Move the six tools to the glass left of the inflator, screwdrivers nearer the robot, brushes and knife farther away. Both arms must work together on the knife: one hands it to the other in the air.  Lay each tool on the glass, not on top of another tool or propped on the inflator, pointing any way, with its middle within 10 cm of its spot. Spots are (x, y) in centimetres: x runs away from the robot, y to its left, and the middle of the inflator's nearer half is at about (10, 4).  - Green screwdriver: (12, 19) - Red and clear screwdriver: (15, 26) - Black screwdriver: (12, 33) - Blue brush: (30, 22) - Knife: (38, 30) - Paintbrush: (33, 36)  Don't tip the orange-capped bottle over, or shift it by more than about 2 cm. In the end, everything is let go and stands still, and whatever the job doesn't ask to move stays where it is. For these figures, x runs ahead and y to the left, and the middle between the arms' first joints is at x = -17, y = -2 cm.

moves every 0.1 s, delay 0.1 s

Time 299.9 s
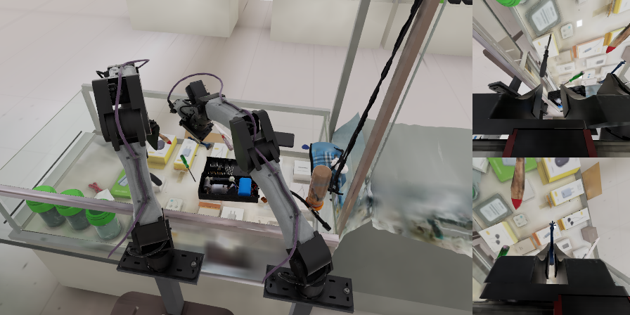C544 R465690468460580545555481581007 L431670432497600497550504586039

L503479505506498504500
L502479505506499503500
L501480504506499503500
L501481504506499503500
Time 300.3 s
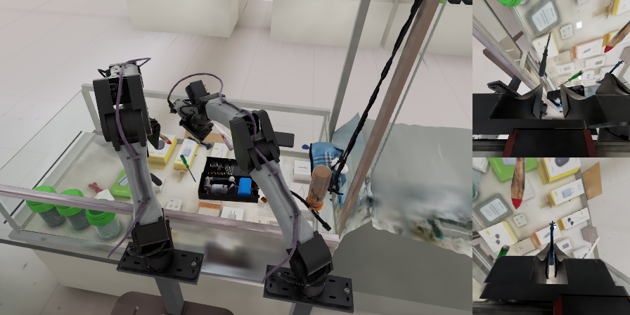C544 R465690468461580545555481581007 L432669432496600497550504586039

L500481504506499503500
L501481504506499502500
L501484504505499502500
L500490503503499501500
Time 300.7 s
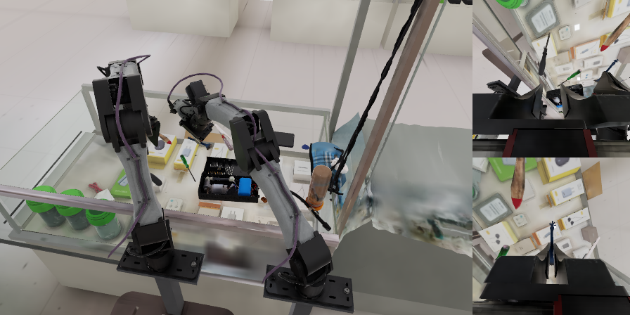C544 R465690467461580545555481581007 L432665433494600502549501587039

L500497501
L500502500
L500503500
L500503500
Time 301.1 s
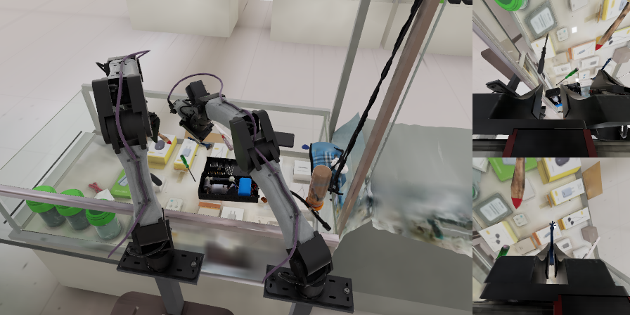C544 R465690467461580545555482582007 L432664433494600503549500587039

L500502500
L500502500
L500502500
L500502500
L500502500
L500502500
R499499501500500500520 L500502500
R499498501500500500520 L500502500
R499497501500500500516 L500502500
L500502500
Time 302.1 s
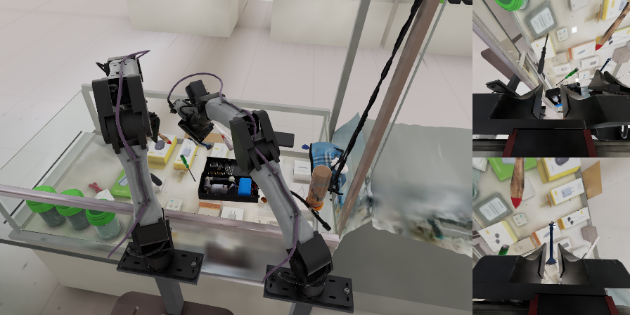C544 R465690467461581545555481581025 L432664433494600503549500587039

R499497500 L500502500
R498494500501500501500 L500502500
R498482502503500502500 L500502501
R497470503505500503500 L501502503500501500500
R502459505506503505500 L506503509501504501500
R508448506507505507500 L511504516502506501500
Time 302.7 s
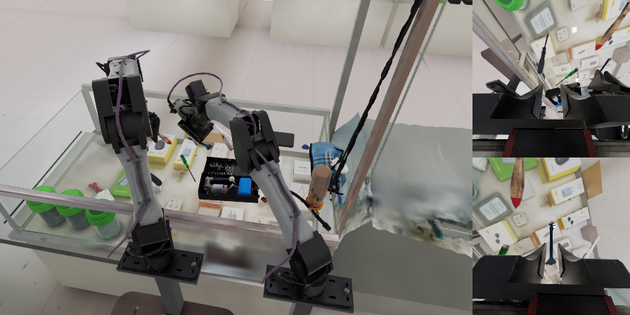C544 R466690467461581544555482581025 L433664434494600503550501587039

R520442506506509508500 L519505525503509502500
R529435510507513510500 L524505533505511502500
R535429514509516512500 L527505536506512503500
R528430520511514512500 L517504528506508502500
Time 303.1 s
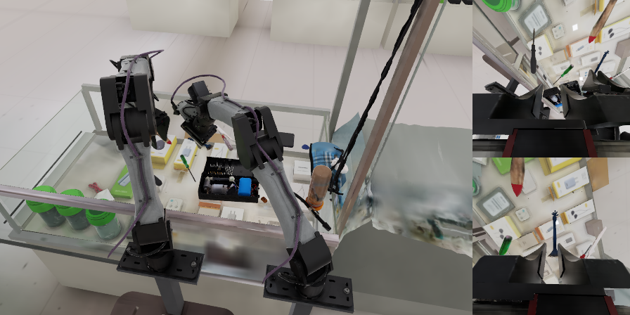C544 R472689462465584541560487579025 L441665440493600504559500581039

R515432524514510512500 L506502518505504502500
R514433524515510512500 L508502520505505502500
R522434517514512513500 L517503527506508502500
R531430515514515514500 L527506534507511502500
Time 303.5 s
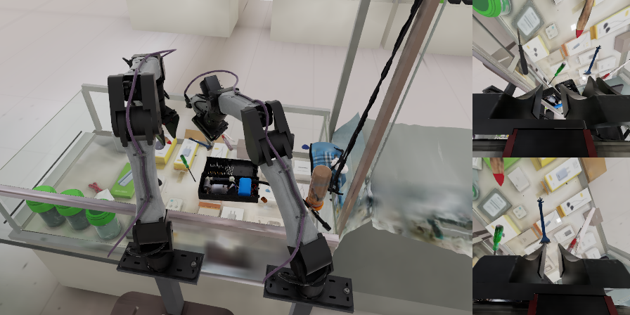C544 R479686461467584542568490573025 L445666444493599507563499578039

R524428521517513513500 L523505527506509502500
R512429528519509512500 L511503518505505501500
R512433524518510512500 L511502519505505502500
R522437516516512513500 L519503525506507502500
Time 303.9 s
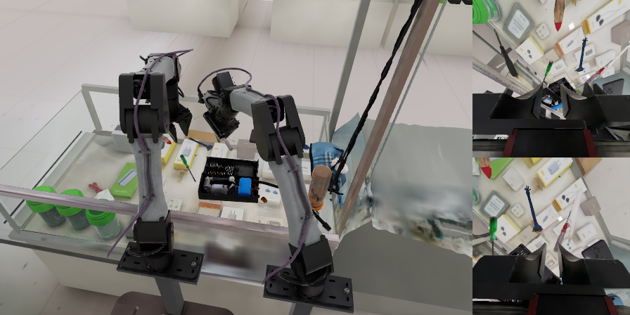C544 R487681461468583547575492566025 L453668448493599510569498572039

R532436509515515513500 L529506530507510502500
R526433516517513513500 L525506524506509501500
R513433524519510512500 L513504516505505501500
R513436521519510512500 L513503518506505501500
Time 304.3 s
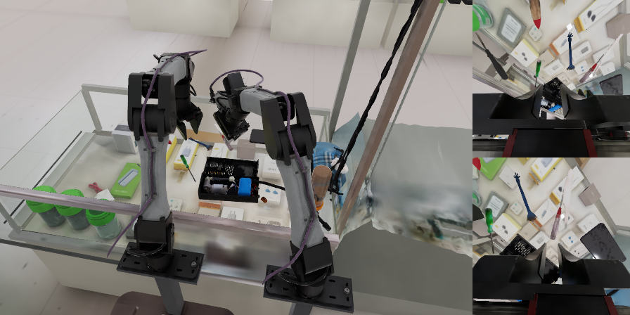C544 R496677458471582549582495557025 L462669453493599513576497565039

R523441511517512512500 L522504523507508501500
R532441503516515512500 L533505527507510501500
R538436505518518513500 L542508527507512501500
R538435507519518514500 L542508525507512500500
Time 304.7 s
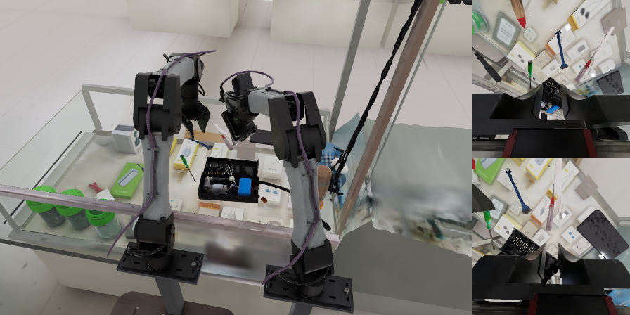C544 R504676452473582551588499548025 L470671457493598516581496559039

R535439504520518514500 L540508522508512500500
R534444501519518513500 L538507522508511500500
R529448501518516512500 L537507520508511500500
R524450505519514510500 L534506520507510500500
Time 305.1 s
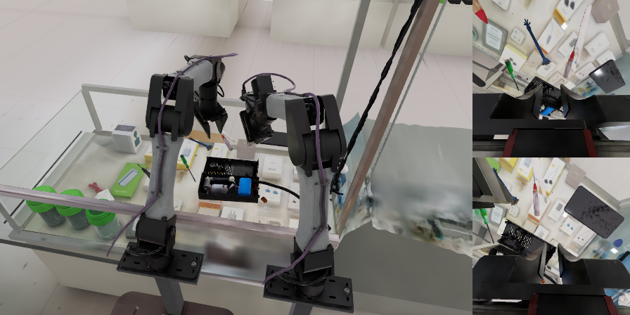C544 R515673445477580556594505533025 L483673460496598520587493550039

R518451510519511509500 L527506517506508500500
R512453513519508507500 L520508515505506501500
R509454517518506506500 L514511512504505501500
R507454519518505505500 L511512511503504501500
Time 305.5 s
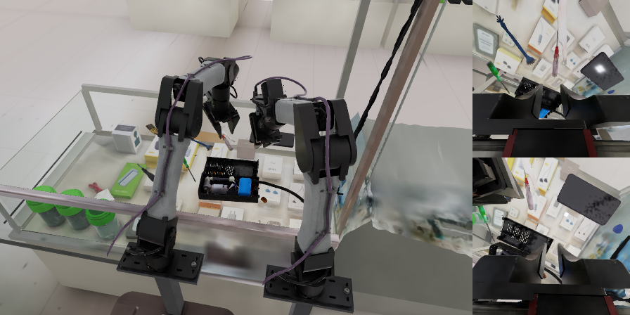C544 R518672442478579558596507526025 L490675461497597522590493544039

R507455519518504505500 L509510511503504501500
R506455518518504505500 L507510511503503501500
R505455518518504504500 L505509511503503500500
R504454520518503504500 L504509511502502500500
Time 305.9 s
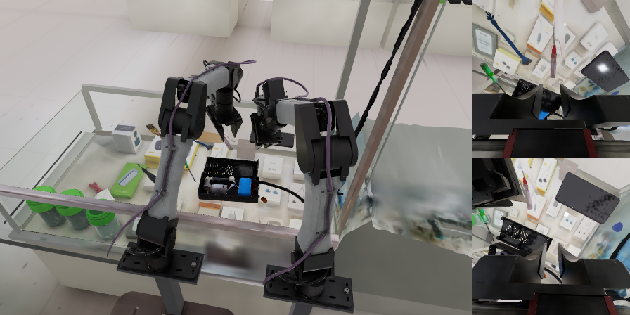C544 R519672441479579558596508525025 L492679461496598521590495543039

R504454520518503504500 L503510510
R504454520518503504500 L503510510
R504454520518503504500 L503508508502502500500
R503457519517503504500 L503506508502502500500
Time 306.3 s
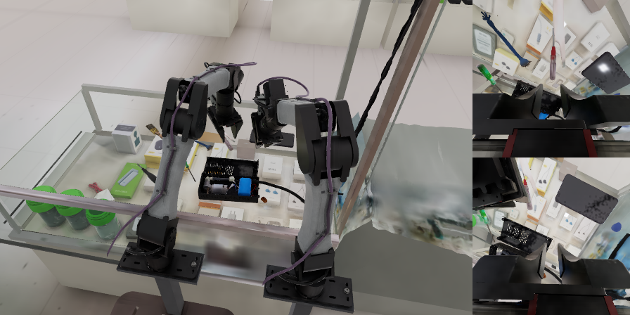C544 R519669442479576561597507525025 L492680461496598520590495543039

R501466516514502503500 L503506508502502500500
R500479511509501502500 L502506508502502500500
R499492507505501501500 L502504508503502500500
R500499503 L503503508503502500500
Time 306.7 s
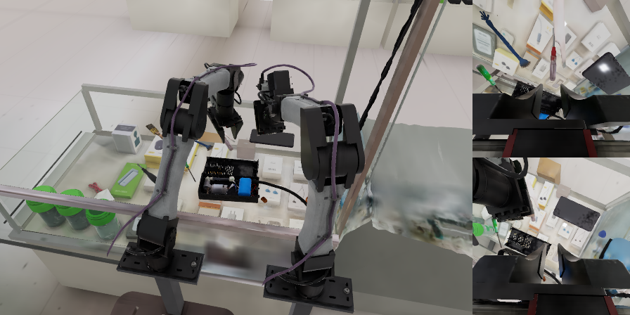C544 R520661446478568570597507524025 L492681461496598520590495543039

L502503508503502500500
L502503505
L501501504
L501499502
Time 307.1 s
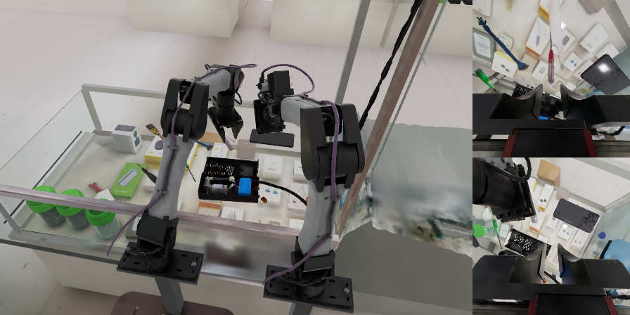C544 R520661447478567571597507524025 L492682463496597522591494541039

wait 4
L500501499
L501503499499500500500
L502509498497500501500
L503515497496501501500
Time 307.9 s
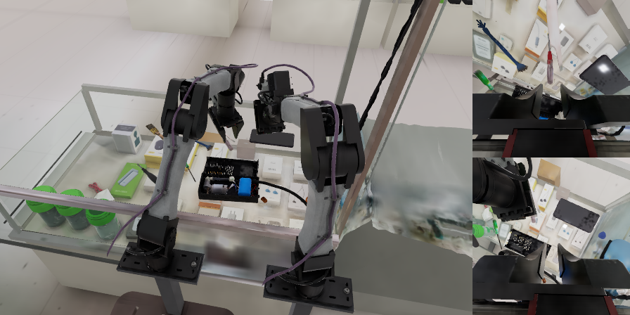C544 R520661446478567571597507524025 L493683464496597522591494541039

L503515496496501501500
L501514494495500501500
L500511495496500501500
L499510496496500501500
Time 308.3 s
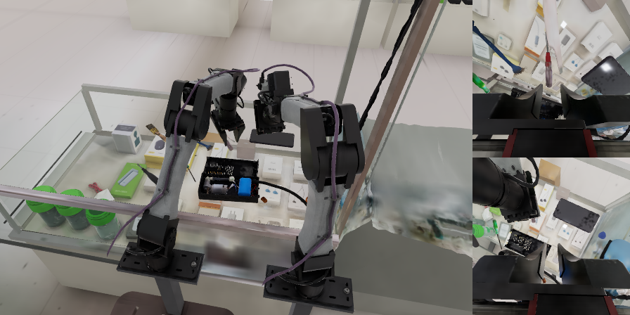C544 R520661446478567571597507524025 L494686463495598520592496540039

L499510496497500501500
L499510496497500501500
L499510495497500501500
L498509495496500501500
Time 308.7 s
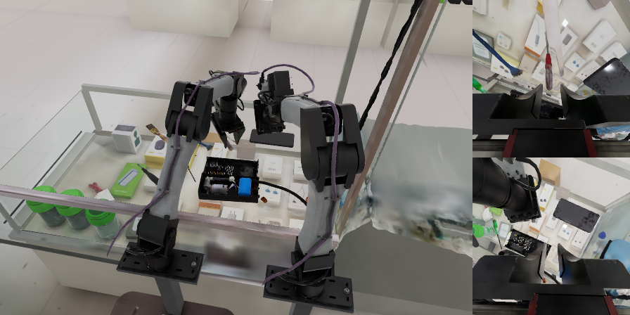C544 R520661446478567571597507524025 L494688463495598518592497540039

L498509494496500501500
L499508495497500501500
L499504496
L499503497
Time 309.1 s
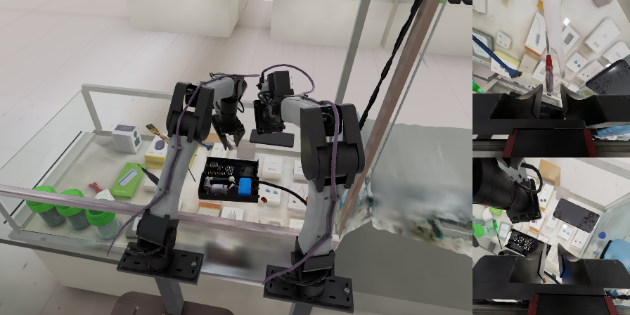C544 R520661446478567571597507524025 L494690462494598517592499540039

L499503496
L499503496
L499503496
L499503496
L499503497
L499503497
L499503497
L499502497
L499502497
L499502497
L499502497
L499502497
L499502497
L499501498
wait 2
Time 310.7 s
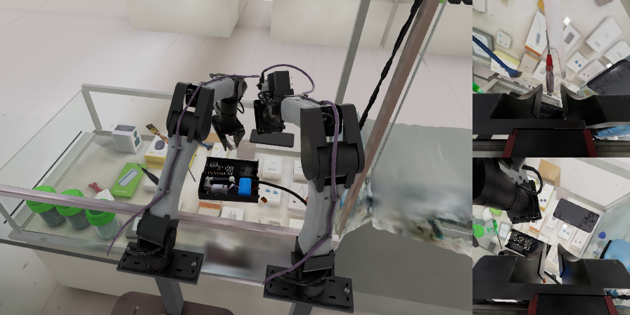C544 R520661446478567571597507524025 L494691462494598516592499540039

hold
L498501498499500500484
L496501497499500500484
L497501497499500500485
L497500498500500500495
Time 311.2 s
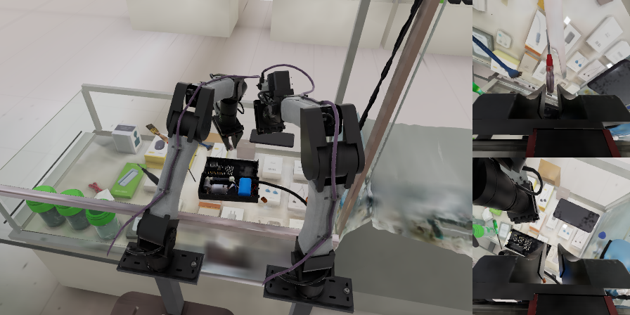C544 R520661446478567571597507524025 L494691462494599516592499540023

L496500498499500500492
L496501498499500501495
L495500498499500501492
L496500497499500501495
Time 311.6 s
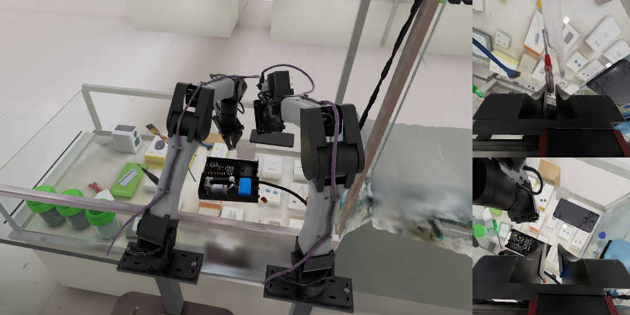C544 R520661446478567571597507524025 L494691462495599516592498540014

L496500497499500501486
L497501497499500501487
L496500497499500501489
L495500497499500501489
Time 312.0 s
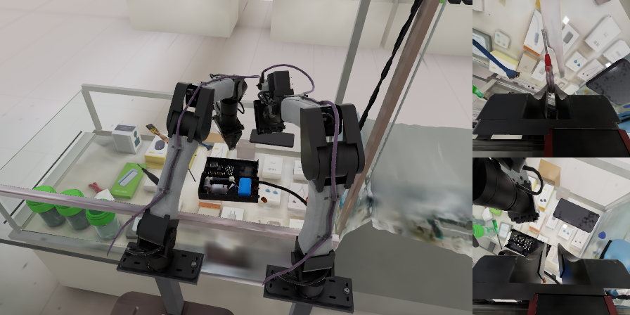C544 R520661446478567571597507524025 L494691462495599517592498540012

L491498498500500501489
L487497499
L483490502501500501490
L480483504503500500490
R499500502499499499500 L482469507506499499490
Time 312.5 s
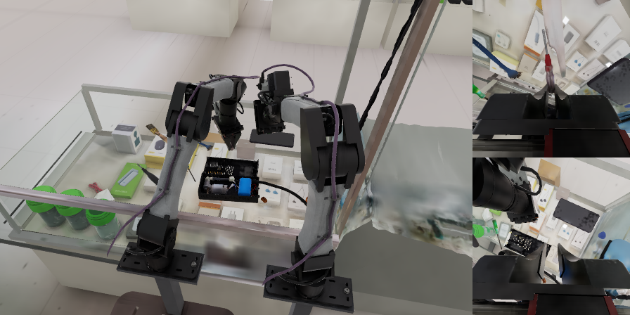C544 R520661446478567571597507524025 L492691461495599516592498539012

R498501503498498499500 L485454511511499498490
R498501503498498499500 L493454514511499497490
R491502513497495497500 L493447512514499496490
R484502524496492495500 L489444511515498496490
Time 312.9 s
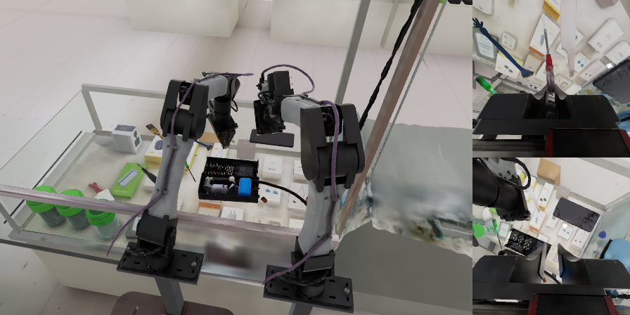C544 R520661446478568570597507524025 L489687461495598518592497539012

R478507534495489493500 L477450505513495496490
R472518533493486492500 L468456505513494497490
R469528527490485491500 L463466501512493497490
R469532524490484491500 L463473499511493498490
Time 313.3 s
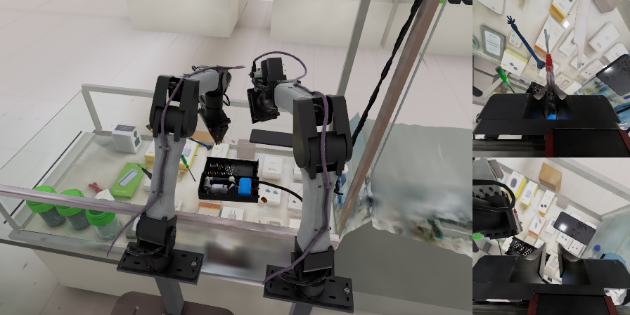C544 R514659459476569568595502532025 L479680456494598519590497544012

R469533523490484491505 L466476498512493498490
R469535521490484491505 L468475499513493498490
R467539518490483491505 L469476497513493498490
R466543514490482491500 L469476497514493498490
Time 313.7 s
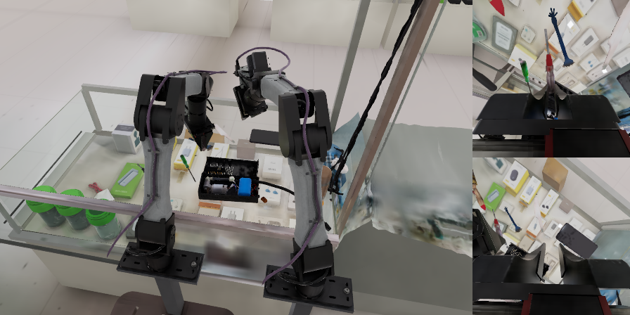C544 R506663470473573563590496543030 L467681448492598517586498551012

R468548508489483492500 L470479495514494498490
R470551504489485493500 L471481493513494499490
R478551498489488495500 L473483493513494499490
R485550494489491496500 L474485492513494499490
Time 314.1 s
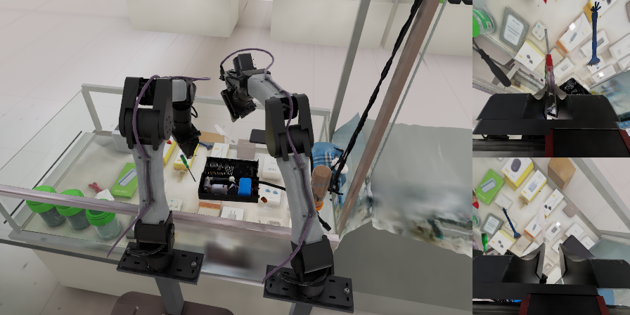C544 R499672475472578556585492553031 L457681438490598517582498557012

R490542492490493498500 L475487491513494499490
R491534493492494499500 L477488491512494500490
R491526494493495500500 L485486503513496500490
R491522495494495500500 L490490506510497500490
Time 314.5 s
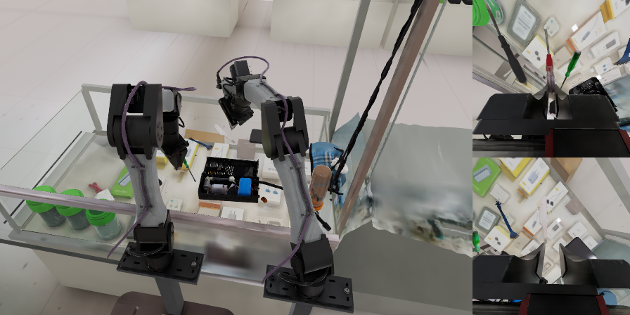C544 R499677474473581552583493555031 L450683428489598516578499563012

R491522495494495500500 L491495508509497500490
R491524494494495500500 L492495508508498500490
R491525494494495500500 L493496509506498500490
R491526494494495500500 L496495514506499500490
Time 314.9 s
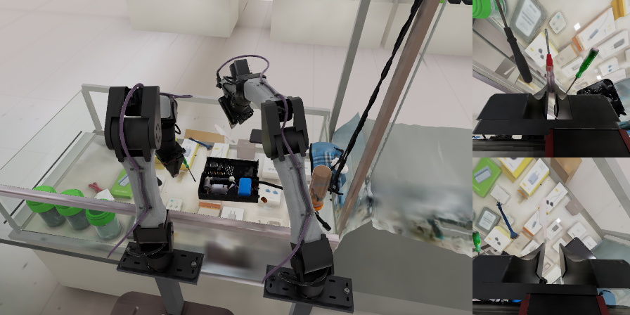C544 R498678475472581552583493555031 L448687424489599513577500564012

R492523493494496500500 L497498515506499499490
R493516494495497500500 L497501513504499499490
R495505497498498501500 L497503512503499499490
R497497500 L498504511502499499490
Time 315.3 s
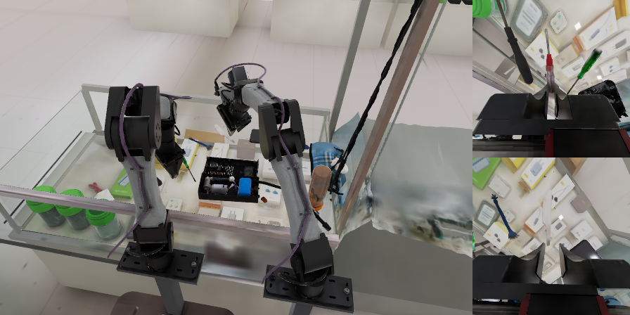C544 R496684473471584546581496558031 L448688424489599511577501564012

R500495501 L498501512504499499490
R501496502 L498500513504499499490
R501496502 L498501512504499499490
R501496502 L498500513504499499490
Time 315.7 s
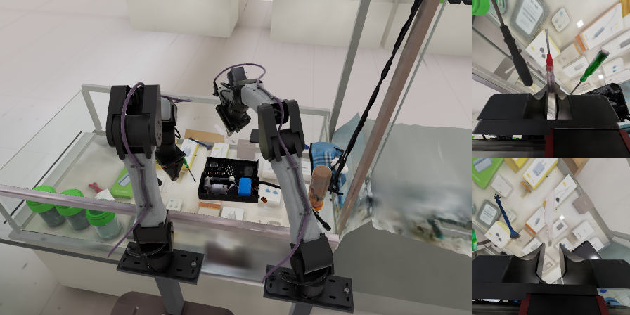C544 R496684472470584546581497559031 L448690423489599509577503564012

R502496502 L498499513504499499490
R501496502 L498497514505499499490
R501496502 L498496514505499500490
R501496502 L498496514505499500490
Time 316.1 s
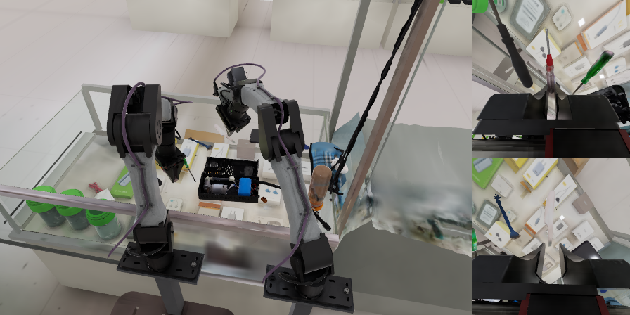C544 R496684472470584546581497559031 L448691423489599508577503564012

R501496502 L498496514505499499490
R501497502 L498496514505499499490
R501497501 L499496513505499499490
R501497501 L500496511504500499490
R501497501 L501496509503500499490
R501497501 L502496507
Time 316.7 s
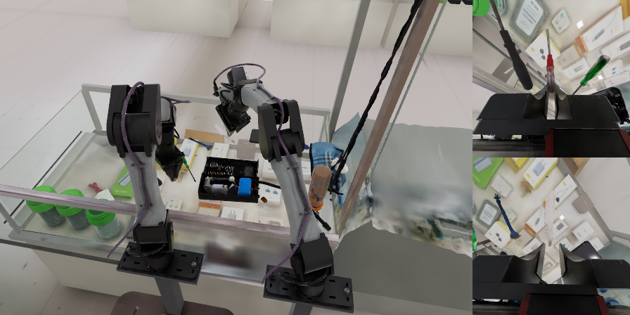C544 R496684472470584546581497559031 L447691425489599511576502565012

R500497501 L502497504
R500496501 L502498501
R500495501
R500495501
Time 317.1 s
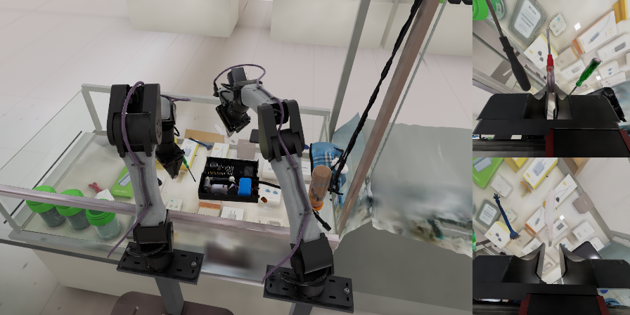C544 R496684472470584546581497559031 L447690427489599512576500565012

R500495501
R500496501
R500497501
hold
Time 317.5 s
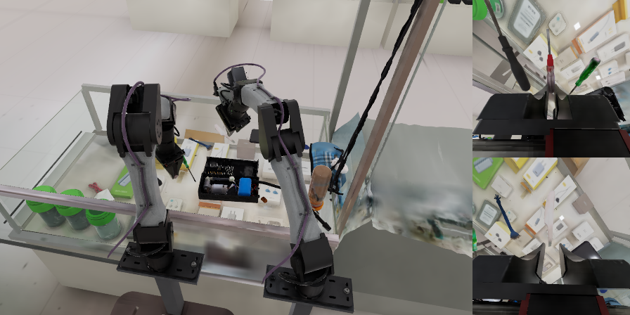C544 R496683473470583546581496559031 L448690427490599512576500565012

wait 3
R499501500499501500500
R499503500498502499500
R498508502497503499500
R497513503496504499500
R498519500494504498500
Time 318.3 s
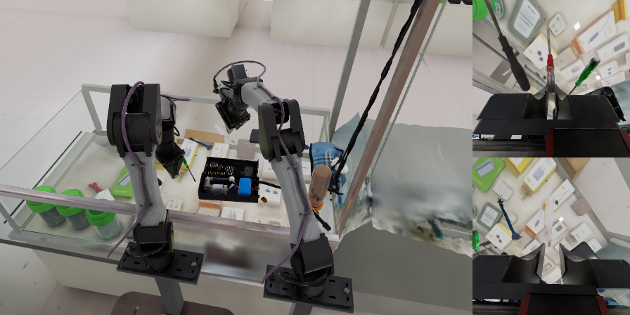C544 R495677476469580551581495558031 L448690427490599512576500565012

R501535493491504497500
R502548488488503495500
R503553486487502495500
R503555486487502495500
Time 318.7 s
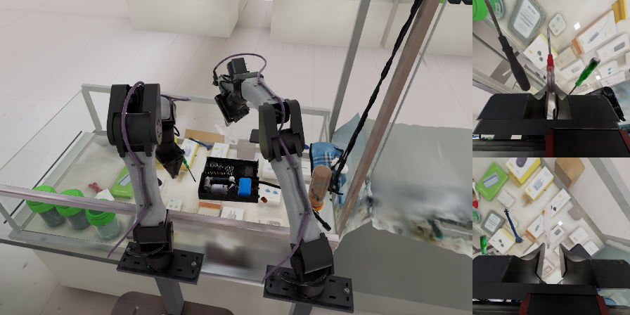C544 R495677477468579552582495557031 L448690427490599512576500565012

R503553486487502495500
R503553486487502495500
R503551486487502495500
R503548486488502495500
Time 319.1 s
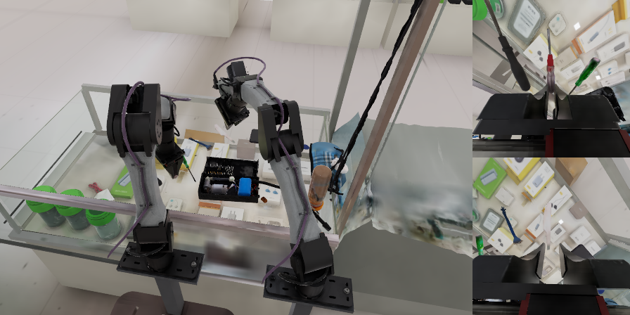C544 R495681476469581550582496557031 L448690427490599512576500565012

R503545486489502495500
R503541487489502495500
R503541487489502495500
R503540487490502495500
R502539488490502496500
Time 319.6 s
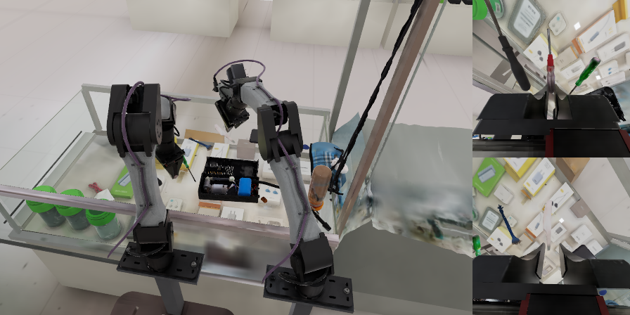C544 R495682476469581549582497557031 L448690427490599512576500565012

R502539488490502496500
R502537488490501496500
R502528490492501497500
R501512495496500498500
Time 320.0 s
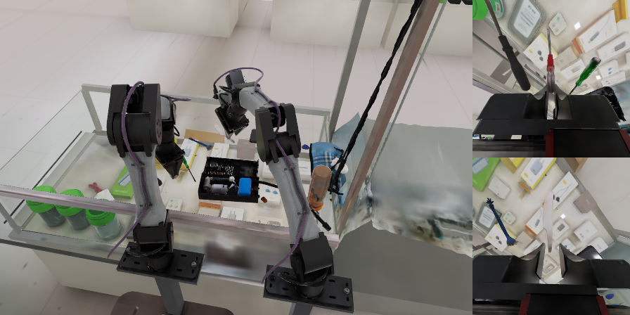C544 R495691473472586543583499556031 L448690427490599512576500565012

R501502499
R501502499
R501502499
R500502499
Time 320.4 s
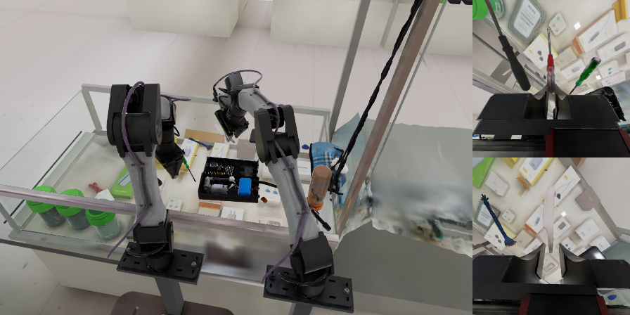C544 R495691473473586542583499556031 L448690427490599512576500565012

R500502499
R501502499
hold
R501502499
R501502499
hold
R501502499500500500487 L500498500500500501524
R500503499500500500487 L500497500500500501524
R500503499500500500488 L499497500500500501521
R500502499500500500495 L499498500
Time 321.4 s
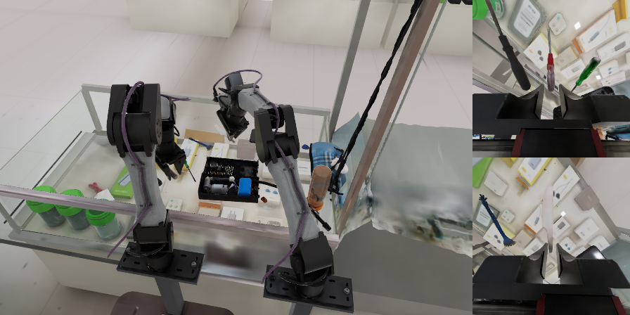C544 R495691473474586543583498556018 L448690427490599512576500565034

R500503499500500500492 L499496501502500501500
R500503498499500500495 L499493502
R500503498499500500494 L499481506508500500500
R499502498 L500468511513500500500
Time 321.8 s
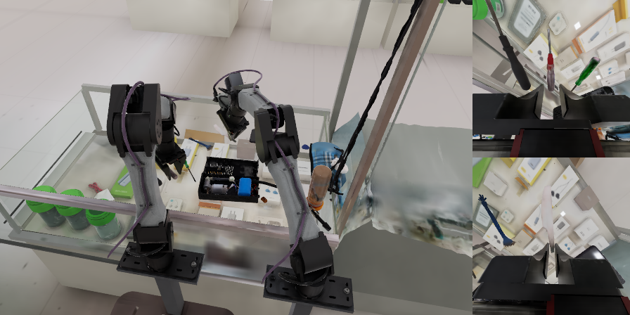C544 R495691474474586543583498555012 L448689427490599512576500565035

R499503498499500500488 L503461520518501496500
R499503498499500500488 L507460527519502492500
R499500499500500501489 L510470536518503485500
R499498499 L511477543518504480500
